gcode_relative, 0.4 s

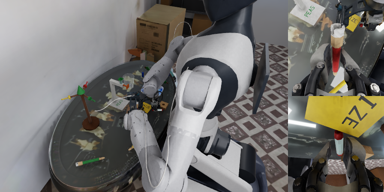R 271 -92 18, -13 -15 -98, 42 -90 8, 23. L 319 98 172, 41 -70 -58, -87 -50 0, 15. Camera -47 700 958, 34 -64 -69, -89 -47 0

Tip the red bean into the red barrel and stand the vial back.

T1 G91 G1 X-3.7 Y8.9 Z-0.5 A2.0 B1.8 C-0.2 S24.0
T2 G91 G1 X0.0 Y0.0 Z0.0 A0.0 B0.0 C0.0 S0.0
